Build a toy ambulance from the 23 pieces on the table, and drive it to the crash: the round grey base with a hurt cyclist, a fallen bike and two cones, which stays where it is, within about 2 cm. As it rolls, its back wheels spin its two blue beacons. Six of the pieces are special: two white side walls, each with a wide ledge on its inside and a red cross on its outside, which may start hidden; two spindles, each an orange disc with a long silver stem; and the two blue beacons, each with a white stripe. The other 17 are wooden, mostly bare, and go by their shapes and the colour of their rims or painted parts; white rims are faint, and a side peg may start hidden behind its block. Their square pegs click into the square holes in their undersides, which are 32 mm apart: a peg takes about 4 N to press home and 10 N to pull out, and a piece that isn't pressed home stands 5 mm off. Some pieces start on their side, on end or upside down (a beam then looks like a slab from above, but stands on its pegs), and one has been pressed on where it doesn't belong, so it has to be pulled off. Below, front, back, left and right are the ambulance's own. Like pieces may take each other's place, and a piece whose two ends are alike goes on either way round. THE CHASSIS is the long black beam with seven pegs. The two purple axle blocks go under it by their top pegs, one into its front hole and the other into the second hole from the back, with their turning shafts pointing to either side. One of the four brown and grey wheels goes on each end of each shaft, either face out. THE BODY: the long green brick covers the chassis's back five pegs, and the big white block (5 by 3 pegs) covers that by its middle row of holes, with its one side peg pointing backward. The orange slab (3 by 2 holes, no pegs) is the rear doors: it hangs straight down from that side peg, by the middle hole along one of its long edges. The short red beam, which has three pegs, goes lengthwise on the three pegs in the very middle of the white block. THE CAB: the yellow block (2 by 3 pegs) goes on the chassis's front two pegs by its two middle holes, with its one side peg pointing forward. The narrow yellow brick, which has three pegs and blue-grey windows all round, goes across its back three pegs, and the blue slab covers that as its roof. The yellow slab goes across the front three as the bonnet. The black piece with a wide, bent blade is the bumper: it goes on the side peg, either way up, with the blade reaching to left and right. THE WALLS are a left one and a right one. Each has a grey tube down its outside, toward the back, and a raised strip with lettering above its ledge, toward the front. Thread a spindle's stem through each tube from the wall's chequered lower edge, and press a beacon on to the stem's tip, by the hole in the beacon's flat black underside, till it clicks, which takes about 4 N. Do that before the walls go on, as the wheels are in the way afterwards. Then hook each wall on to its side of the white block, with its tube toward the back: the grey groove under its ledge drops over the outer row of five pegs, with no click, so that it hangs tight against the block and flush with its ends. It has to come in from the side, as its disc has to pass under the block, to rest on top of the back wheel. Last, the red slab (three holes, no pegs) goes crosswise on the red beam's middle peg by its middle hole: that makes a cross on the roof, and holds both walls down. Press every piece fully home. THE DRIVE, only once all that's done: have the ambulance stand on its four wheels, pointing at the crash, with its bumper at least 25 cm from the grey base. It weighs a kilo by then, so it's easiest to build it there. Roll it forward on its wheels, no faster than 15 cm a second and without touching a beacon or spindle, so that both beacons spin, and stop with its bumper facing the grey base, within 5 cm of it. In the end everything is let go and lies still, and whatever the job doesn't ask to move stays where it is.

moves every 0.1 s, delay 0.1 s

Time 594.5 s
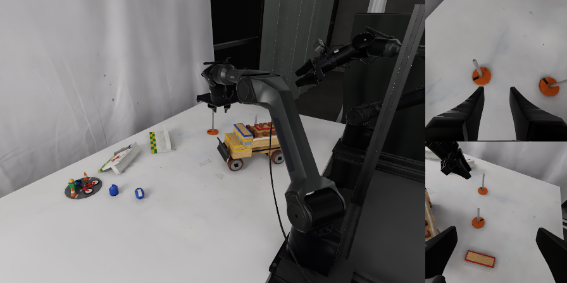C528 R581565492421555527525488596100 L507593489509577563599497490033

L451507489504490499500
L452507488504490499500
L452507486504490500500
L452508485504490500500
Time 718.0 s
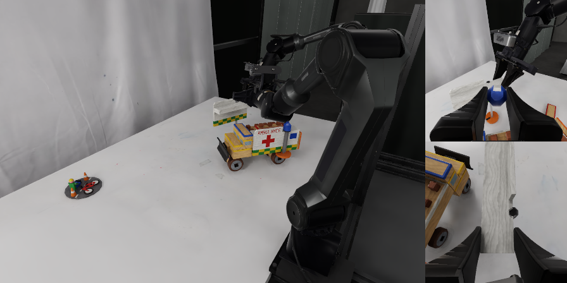C528 R534588484451579464443501582038 L536562448493514599600505507023

R499517496
R499517496
R499517496
R499515496
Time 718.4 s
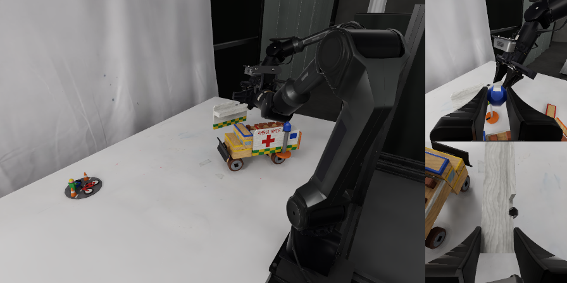C528 R534591484451579464443502582038 L536562448493514599600505507023

R500515496
R500516495
R500517495
R500518496
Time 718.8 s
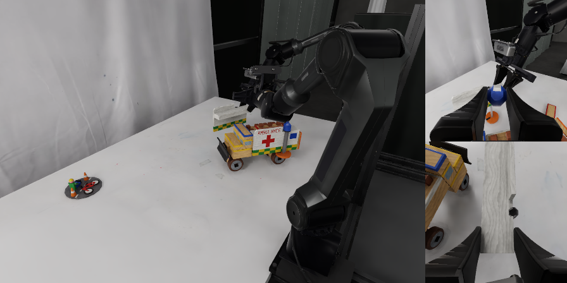C528 R534593484451579464443501582038 L536562448493514599600505507023

R500518496
R500517496
R500515496
R500515496
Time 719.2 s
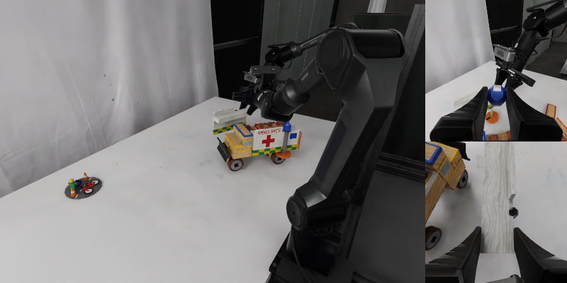C528 R534596484451579464443501582038 L536562448493514599600505507023

R500516496
R500517495
R501518495
R501517495
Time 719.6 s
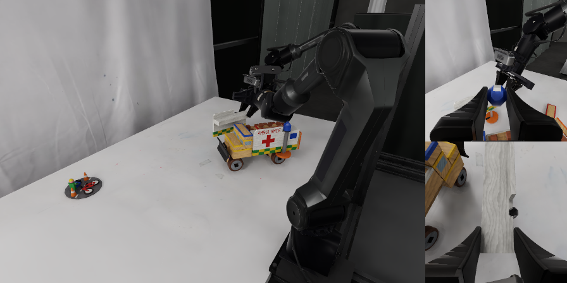C528 R534599484450579464443501582038 L536562448493514599600505507023

R501517495
R500515495
R501516495
R501516495
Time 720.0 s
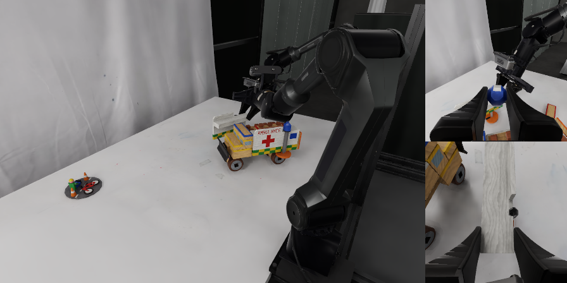C528 R534602484450579464443501582038 L536562448493514599600505507023

R501517495
R501517495
R501518495
R502518494
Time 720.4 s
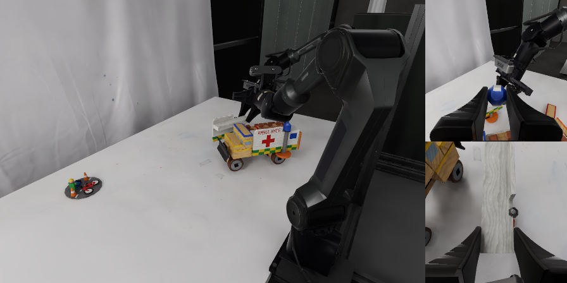C528 R533604485450579465443501582038 L536562448493514599600505507023

R502516494
R502512494
R502510494
R502509494
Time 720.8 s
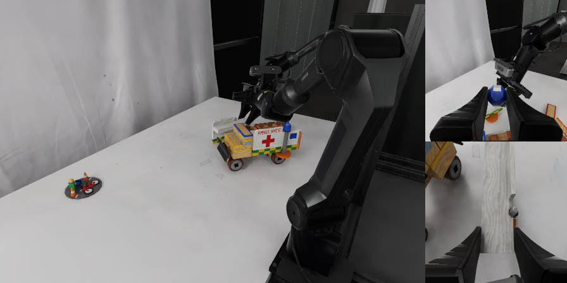C528 R533606485450579465443501582038 L536562448493514599600505507023

R502509494
R502508494
R502507496
R501504497
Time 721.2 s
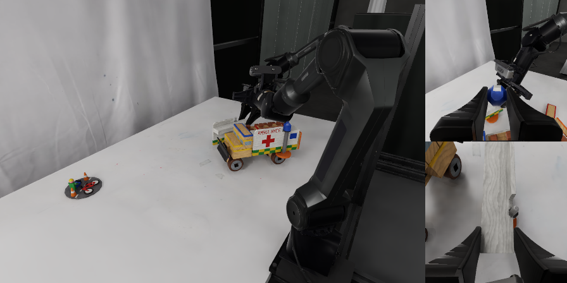C528 R534608484451579464443502582038 L536562448493514599600505507023

R500502498
hold
hold
hold
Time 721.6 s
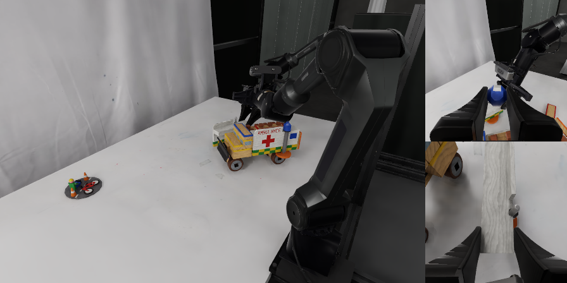C528 R534609484451579464443502582038 L536562448493514599600505507023

hold
L487498507497496503490
L474496515494492505490
L476497514494492505490
L471504518491491504490
L466511521487491504490
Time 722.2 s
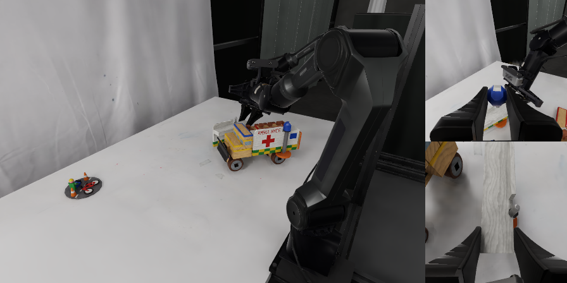C528 R534609484451579464443502582038 L531559453486517598599511512023

L466511520487491504490
L467515522483492504490
L467520525481492503490
L473519520483494502490
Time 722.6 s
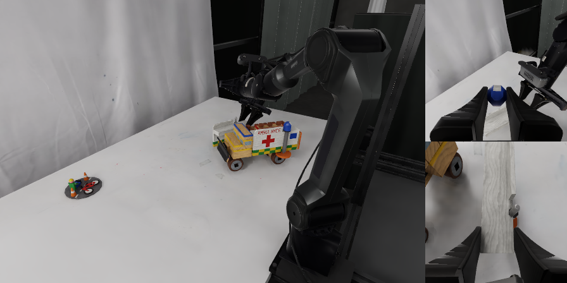C528 R534609484451579464443502582038 L522561461477530593597518518023

L474523520481496501490
L473526522478498500490
L478521516483498500490
L485522514484504499490
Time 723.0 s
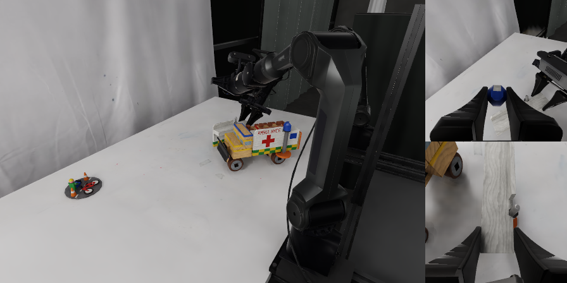C528 R534609484451579464443502582038 L515567468473547584596524517023

L492518510489506497490
L493520518487511496490
L498523521485513494490
L501527523483516494490
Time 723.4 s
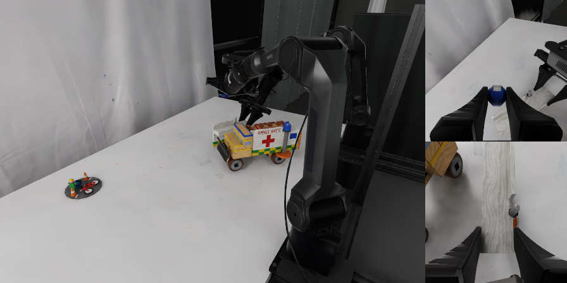C528 R534609484451579464443502582038 L513571474483558580598522505023

L506528519484518494490
L509527517486519493490
L513524515488520493490
L515522513490521492490
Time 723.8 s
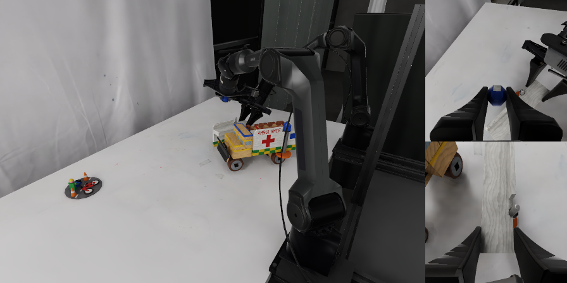C528 R534609484451579464443502582038 L516578481502570572597515483023

L517519510492522492490
L518517507494523492490
L519515504496523492490
L520514501498523492490
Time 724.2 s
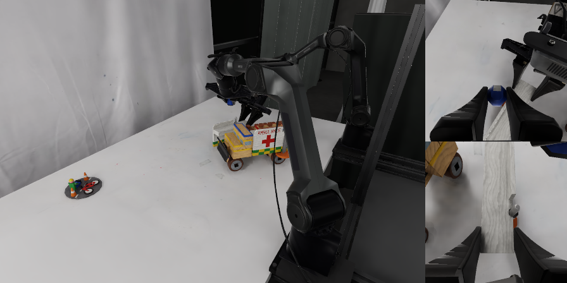C528 R534609484451579464443502582038 L522583485524573564591506459023

L513511499498516494490
L507513497499510496490
L502514497499505497490
L500515498499503498490
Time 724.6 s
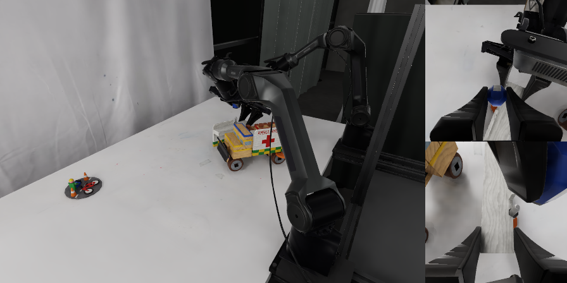C528 R534609484451579464443502582038 L526585486536572560585502447023

L500517497498503498490
L499518497498502498490
L499517497498502498490
L499516497498501498490
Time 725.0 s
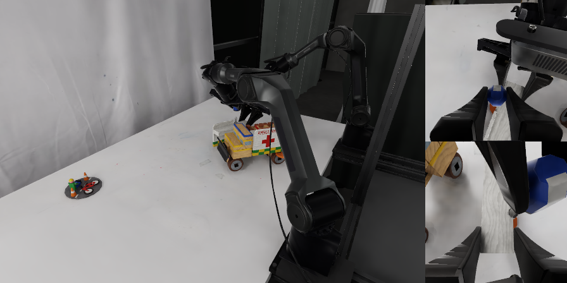C528 R534609484451579464443502582038 L526589486538571559583502444023

L499515498499501498490
L498512498
L497509498
L497507498
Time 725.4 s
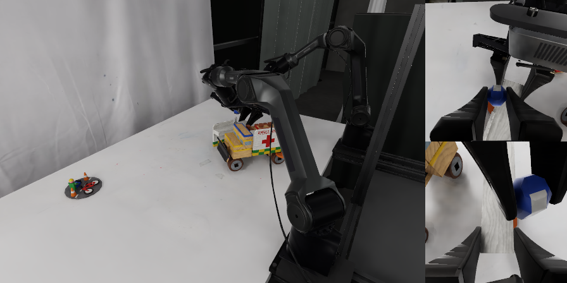C528 R534609484451579464443502582038 L527591486539571558582501443023

L496506498
L496506498
L496506498
L497505498
L498504499
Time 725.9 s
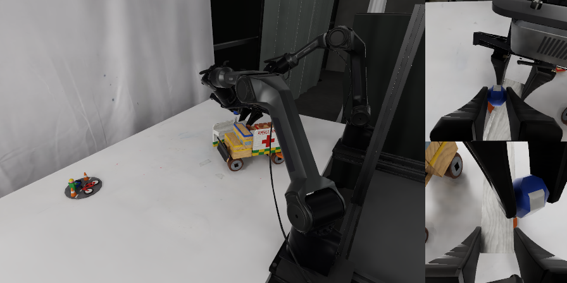C528 R534609484451579464443502582038 L526592485540571558582500443023

L500502500
hold
hold
hold
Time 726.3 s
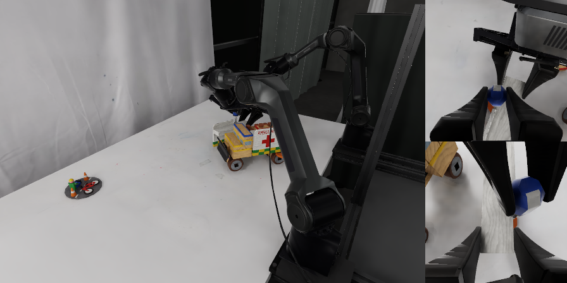C528 R534609484451579464443502582038 L526593485540571558583500444023

hold
L502503500499501500490
L503505500498501501490
L504506500
L504508500
L503509500
L502511500
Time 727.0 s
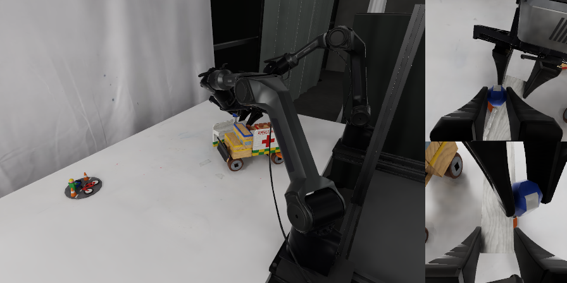C528 R534609484451579464443502582038 L526594485540572557583499444023

L502511500
L502508500
L503506500
L503505500
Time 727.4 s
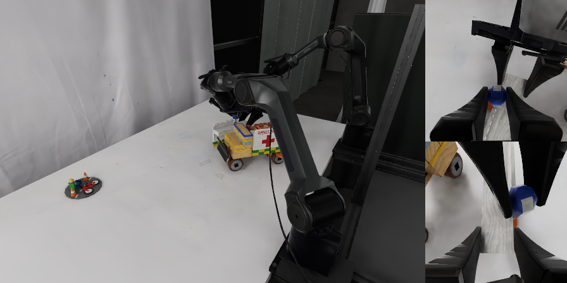C528 R534609484451579464443502582038 L526596485540572557582499443023

L502505500
L502505500
L502504500
L502504500
L502503500
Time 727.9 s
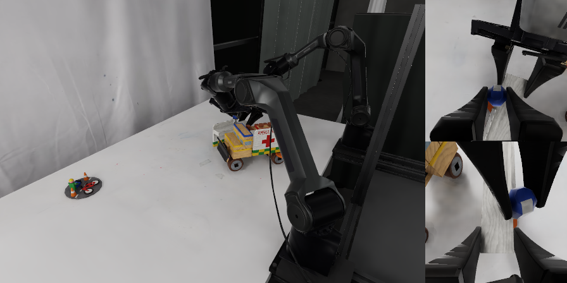C528 R534609484451579464443502582038 L526597485539572557583499444023

L501503499
hold
hold
hold
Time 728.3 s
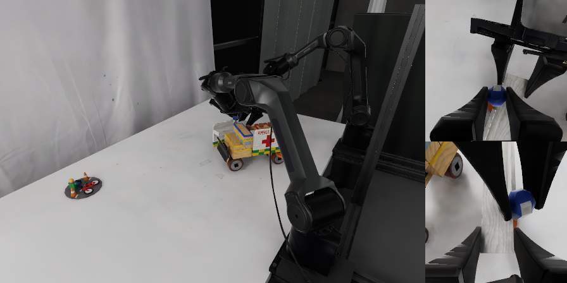C528 R534609484451579464443502582038 L526597485539572557582499443023

L502514496497502500490
L502528493494503500490
L502536489492503500490
L502543486490503499490
L502543484489502499490
L502551480487503499490
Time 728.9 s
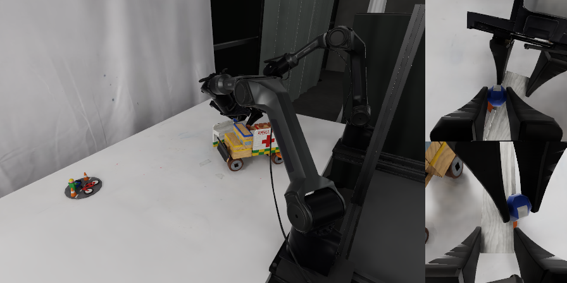C528 R534609484451579464443502582038 L526599485540573556582500442023

L502550481487502499490
L502547482488502499490
L502547482488502499490
L502547482488502499490
L502547482488502499490
L502547482488502499490
L500530489492500499490
L498514497497499499490
L497505500499499499490
L498499501501499499490
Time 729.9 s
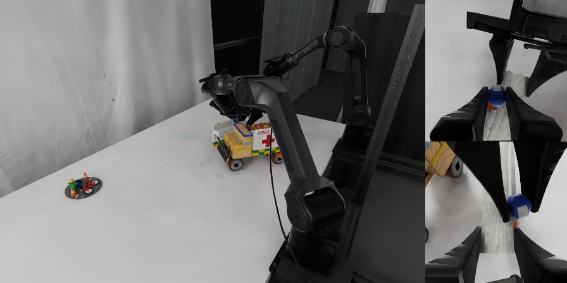C528 R534609484451579464443502582038 L526599485540573556582500442023

hold
L499502500
L499502499
L499502499
L498502499
L498502499
L499502499
L500502500
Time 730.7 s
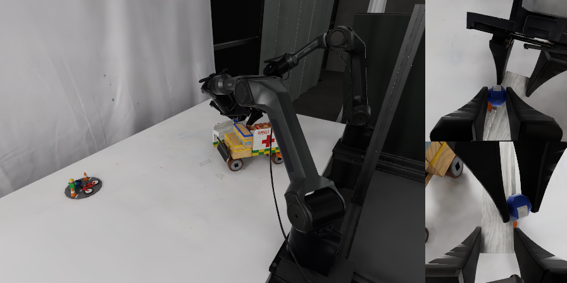C528 R534609484451579464443502582038 L526599485540572556582500442023

hold
L500501500499500499514
L500501500499500499513
L500501500499500500511
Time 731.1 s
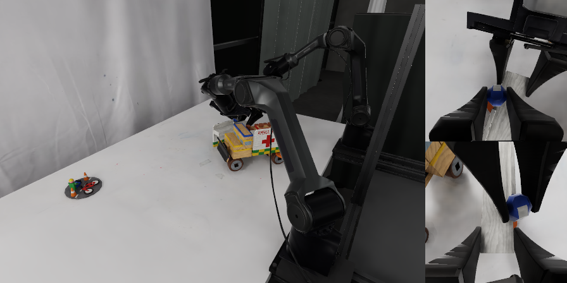C528 R534609484451579464443502582038 L526601485540573556582499442034

L500497501
L499493501
L499493501
L495479498502499501500
L492465494503499501500
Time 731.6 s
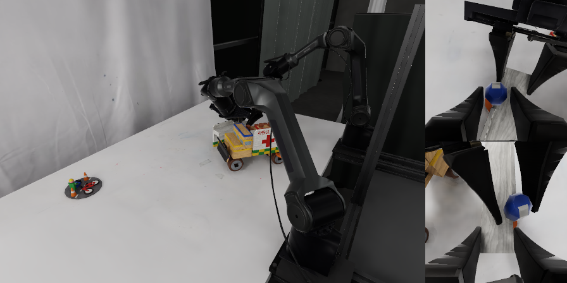C528 R534609484451579464443502582038 L526602485540573555582498443035

L493467494503499501500
L494463490502498501500
L496462486500497500500
L499462483499497500500
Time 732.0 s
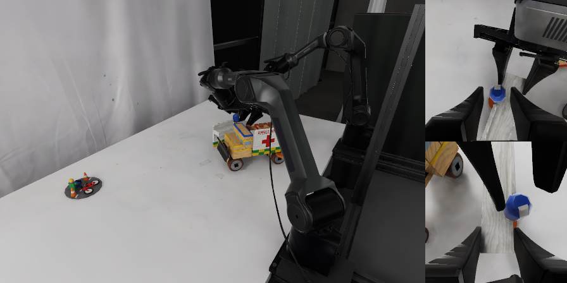C528 R534609484451579464443502582038 L525592483538572558583501444035

L507464477498495499500
L514469473497493499500
L519472471497492498500
L515480480498494499500
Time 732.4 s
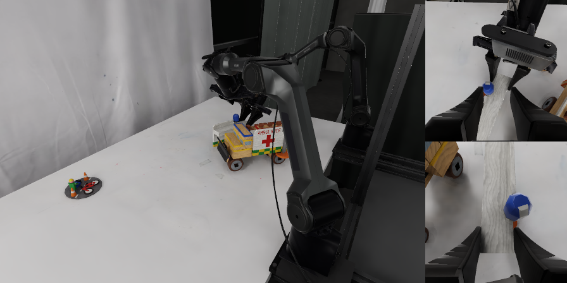C528 R534609484451579464443502582038 L528579474536574557586498449035

L516481480499494499500
L517481476499492499500
L520479471499491499500
L514483479500493500500
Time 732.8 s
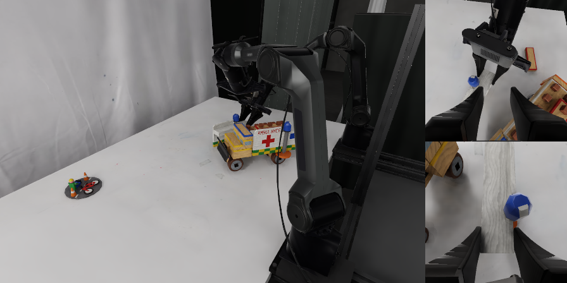C528 R534609484451579464443502582038 L534573466533575558590495456035

L514485477500493500500
L515486473499492500500
L518485467499491499500
L513487476500493499500
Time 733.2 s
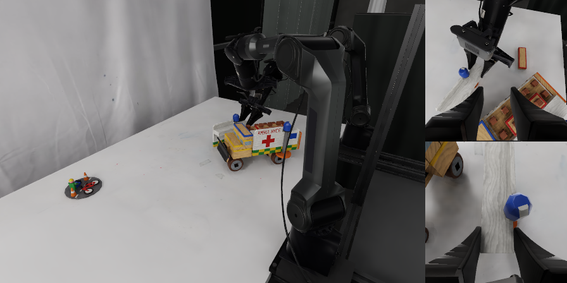C528 R534609484451579464443502582038 L540568457529575559593494463035

R501494500 L512489475501493499500
R501489500 L513492471501492499500
R501484499 L516491464500491499500
R500484500 L512493474501493500500
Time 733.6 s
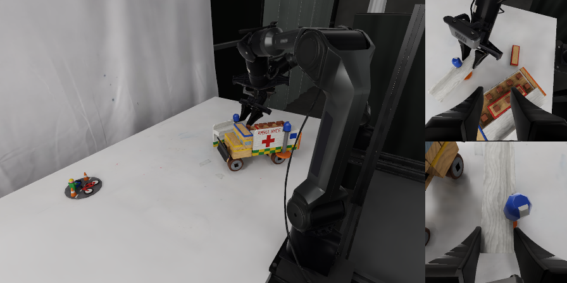C528 R534608483451579463444504583038 L544565449526575561595492469035

R501480499501500500490 L511495473501493500500
R504477499 L511497469501492499500
R505473499501501501490 L514498462501491498500
R504478500 L510498472501493499500
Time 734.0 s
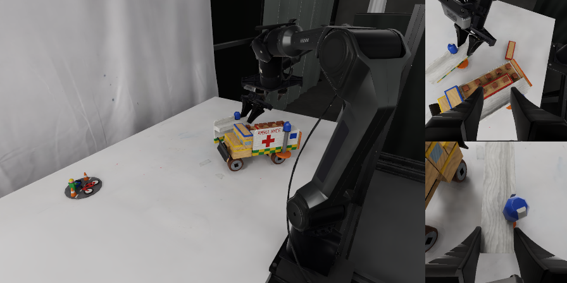C528 R535602483452580463445505583038 L549563436522575562597490478035

R515480497501505502490 L508501472502493499500
R526481493502509501490 L508504469502492499500
R529484493502510501490 L508505470502493499500
R532486493502512501490 L504503482502495500500
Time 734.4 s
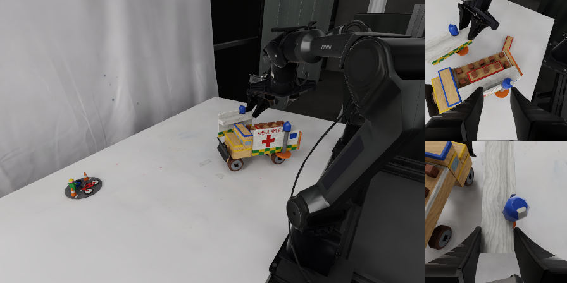C528 R542596480449579466450505586038 L553564426518574564598489485035

R534486493502513501490 L500501494502498500500
R533487493502513501490
R533487491502512501490 L498499501
R531488491502512500490 L499499501
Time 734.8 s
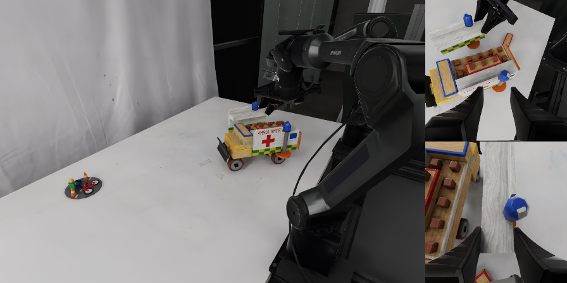C528 R552592477446579472460505592038 L553564424518574565598488487035

R528490492502511500490
R522492495502509501490
R513496493502506501490
R506499492502503501490
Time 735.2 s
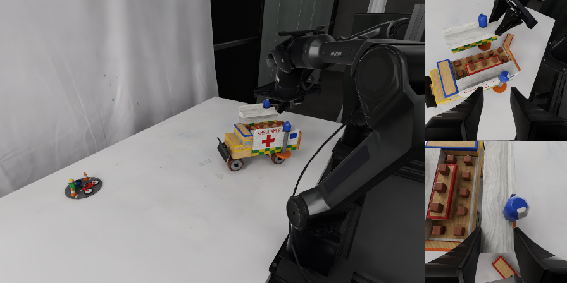C528 R561589472444580478470505595038 L553564424517573566598489487035

R502500492503502501490
R501500494503502502490
R501500495503502502490
R500499496502502502490
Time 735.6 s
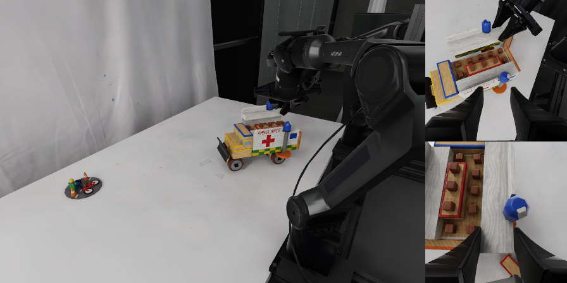C528 R563589468444580478470505595038 L553564424517573566598489487035

R500499497502502502490
R500499497503502502490
R499499499503501502490
R498499502503501502490
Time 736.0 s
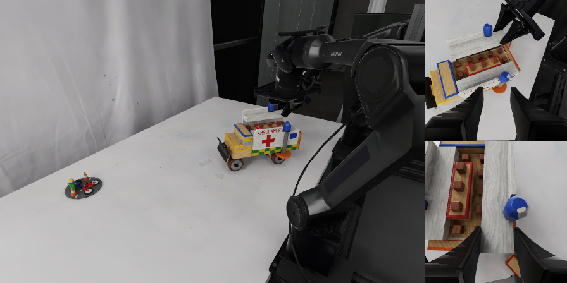C528 R563590465444580478471506596038 L553564424517573566598489487035

R498498505503501502490
R498498505503501502490
R498498505503501503490
R498498505502501503490
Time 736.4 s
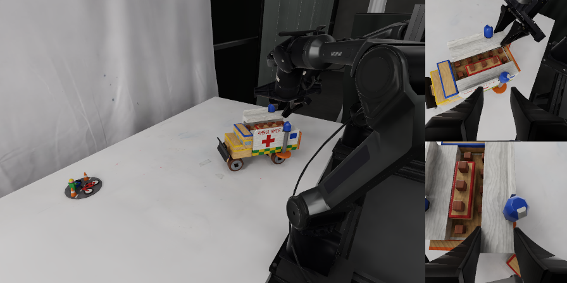C528 R563590465444580479471505596038 L553564424517573566598489487035

R498498504502501502490
R498498503
R499498502
hold
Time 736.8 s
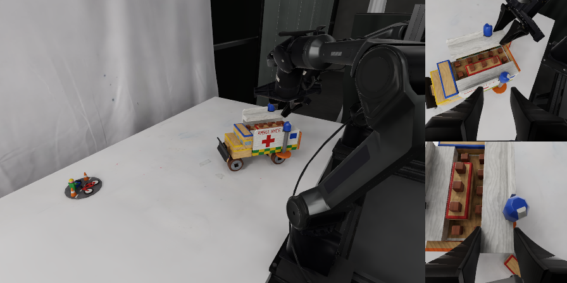C528 R563590466443580480472503596038 L553564424517573566598489487035

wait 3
R499500496
R499501492501501500490
R500501490
R501502490
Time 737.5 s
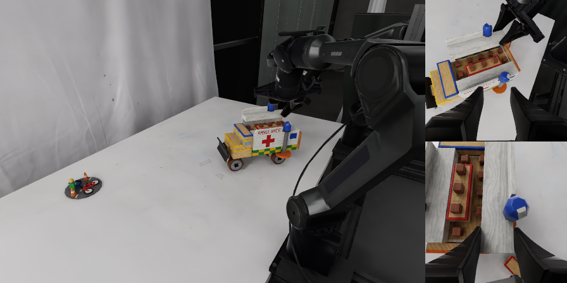C528 R562589465442580482472502596038 L553564424517573566598489487035

R502503493
R502503493
R501504492
R501504491
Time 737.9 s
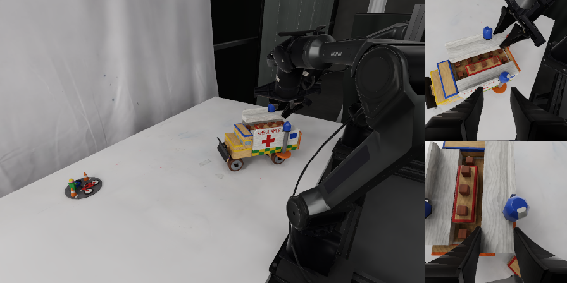C528 R563589462442580482473502596038 L553564424517573566598489487035

R501504493
R502503496
R501502498
R501502499
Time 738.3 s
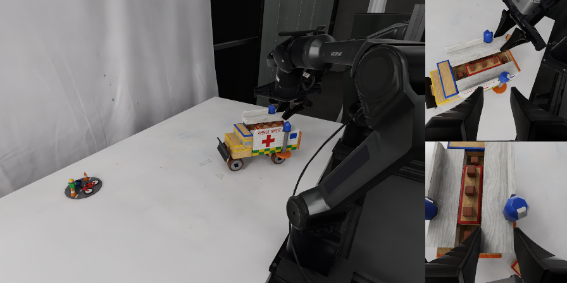C528 R563590460443580482472502596038 L553564424517573566598489487035

R501502499
R501502499
R501502500
hold
hold
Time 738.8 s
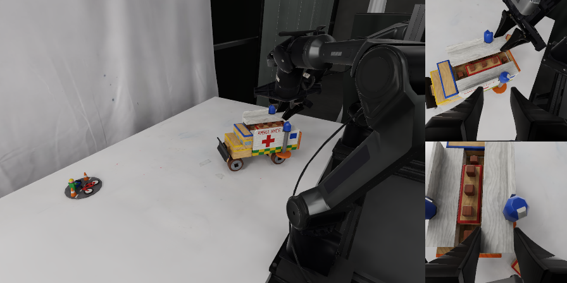C528 R563590460443580482473502596038 L553564424517573566598489487035

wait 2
R499502498501500501490
R499505496
R499504497
R499502499
hold
